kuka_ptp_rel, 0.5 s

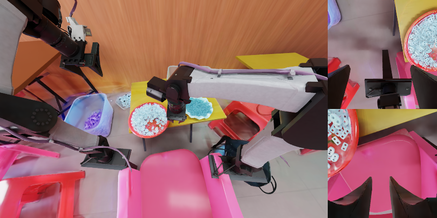R joints 66 100 85 -70 19 68, 157 -27 126, 33 -6 -94, -7 -100 4, 24. L joints 10 85 110 -88 5 9, 270 347 302, 46 -2 -89, -1 -100 1, 87. Camera -90 -5 549, 59 8 -81, 8 -100 -4

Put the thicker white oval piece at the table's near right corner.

R: PTP_REL {A1 4.40, A2 9.75, A3 6.91, A4 0.83, A5 -0.19, A6 5.54}
R: GRIP(23.3)
